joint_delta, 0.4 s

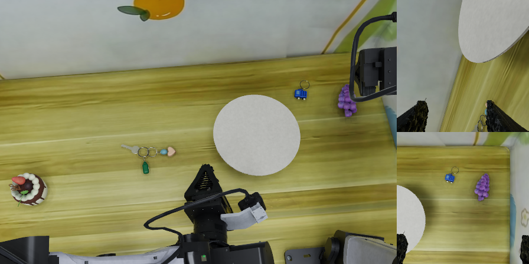R joints -13 77 98 -83 -6 -11, 277 -274 301, 48 0 -88, -1 -100 -1, 94. L joints -88 74 33 -28 -71 6, 170 16 134, 95 -9 -30, -32 -27 -91, 50. Camera -10 52 834, 36 -3 -93, -8 -100 0

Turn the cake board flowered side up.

L460585414923423830499
